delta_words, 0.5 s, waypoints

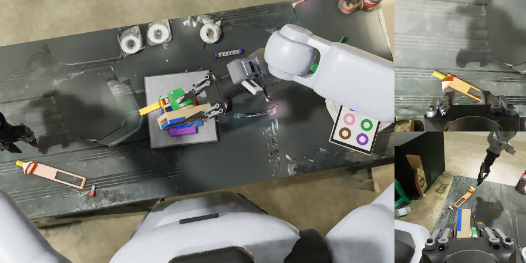R -27 1121 231, -70 67 -23, -37 -8 92, 38. L -457 1363 176, 18 96 -20, 95 -12 28, 49. Camera 1500, 0 99 16, 100 0 0

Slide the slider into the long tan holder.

R left 18 down 14 near 7 tipnear 3 cw 2 tipright 1 open 1 L left 35 down 52 near 22 tipnear 3 cw 1 tipleft 6 close 1
